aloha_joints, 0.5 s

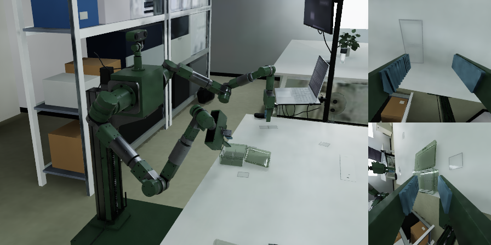R joints 146 -75 -97 -99 65 110 51, 583 -171 164, 33 66 -67, 1 -71 -70, 32. L joints -149 -65 127 -79 -51 117 -45, 684 449 81, 0 -1 -100, 25 -97 1, 69. Torso joints 571. Base. Camera 894 -1713 822, -30 89 -34, 95 32 0
[-2.596, -1.133, 2.211, -1.377, -0.885, 2.035, -0.783, 0.80, 2.557, -1.303, -1.694, -1.725, 1.134, 1.919, 0.884, 0.37, 0.571, 0.000, 0.000, 0.000]

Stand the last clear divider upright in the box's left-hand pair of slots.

[-2.574, -1.082, 2.210, -1.266, -0.861, 1.935, -0.656, 0.80, 2.557, -1.303, -1.694, -1.725, 1.134, 1.919, 0.884, 0.37, 0.571, 0.000, 0.000, 0.000]
